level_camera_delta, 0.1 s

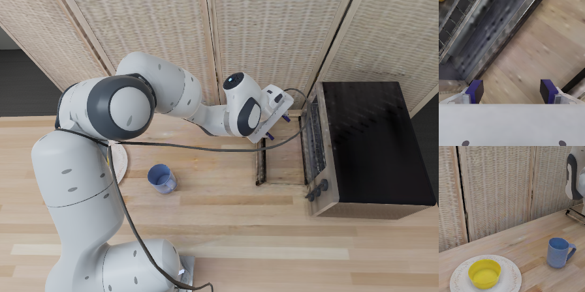R 156 814 488, 54 84 -4, -69 41 -60, 75. Camera 927, -6 89 46, 100 7 0

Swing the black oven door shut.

R473503502514525504501
